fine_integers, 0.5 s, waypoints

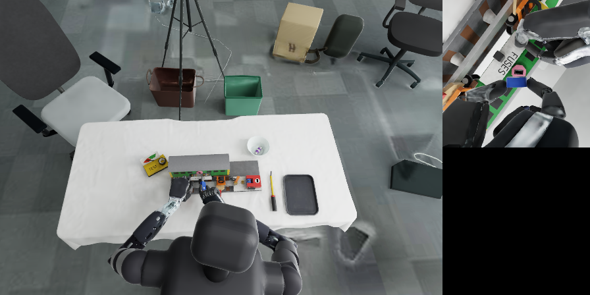R 344 76 112, 88 43 -19, -11 58 81, 25, tips 17 17 127, 21 73 147, 6 39 86, -11 34 83, -29 33 81. L 379 144 77, 66 -13 -74, 75 13 64, 0, tips -35 23 127, -30 58 142, -11 34 85, 6 36 82, 22 39 80. Camera -10 -12 1197, 46 2 -89, 7 -100 2
34371,7620,11222,4705,18206,10108,2497,1674,1728,12739,2093,7268,14672,583,3852,8638,-1131,3437,8278,-2855,3259,8075,37897,14350,7746,16727,18134,4915,0,-3454,2314,12733,-3029,5786,14185,-1147,3434,8459,611,3615,8247,2200,3851,7957

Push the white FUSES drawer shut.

34847,8937,11022,5220,18021,10623,0,1675,1721,12739,2092,7231,14666,583,3852,8638,-1131,3437,8278,-2854,3259,8075,37892,14353,7740,16744,18129,4899,0,-3432,2235,12748,-3006,5699,14153,-1147,3434,8459,608,3618,8234,2200,3851,7957
